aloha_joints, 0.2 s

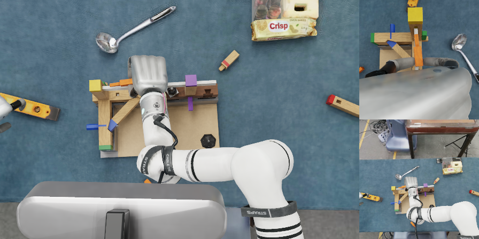R joints 102 -89 24 -87 30 66 -45, 465 81 209, -2 51 -86, 100 4 0, 14, tips 5 100 112, -9 115 144, -17 78 93, -35 75 87, -51 83 81. L joints -44 -52 26 -70 104 79 -22, 374 367 213, -1 -28 -96, 74 -64 18, 41, tips 0 87 125, 19 123 151, 18 81 75, 34 84 74, 51 87 68. Camera 226 -42 1136, 15 0 -99, 0 -100 0
[-0.771, -0.900, 0.454, -1.225, 1.817, 1.373, -0.385, 0.40, 0.000, 0.087, 0.125, 0.019, 0.123, 0.151, 0.018, 0.081, 0.075, 0.034, 0.084, 0.074, 0.051, 0.087, 0.068, 1.783, -1.554, 0.416, -1.514, 0.531, 1.159, -0.791, 0.13, 0.005, 0.100, 0.112, -0.009, 0.115, 0.144, -0.017, 0.078, 0.093, -0.035, 0.075, 0.087, -0.051, 0.083, 0.081]

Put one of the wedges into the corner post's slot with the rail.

[-0.771, -0.900, 0.454, -1.225, 1.817, 1.373, -0.385, 0.42, -0.001, 0.087, 0.125, 0.019, 0.122, 0.151, 0.018, 0.080, 0.075, 0.034, 0.084, 0.073, 0.051, 0.087, 0.068, 1.795, -1.579, 0.410, -1.483, 0.525, 1.155, -0.796, 0.00, 0.004, 0.100, 0.113, -0.009, 0.116, 0.144, -0.017, 0.078, 0.093, -0.035, 0.075, 0.087, -0.051, 0.083, 0.081]
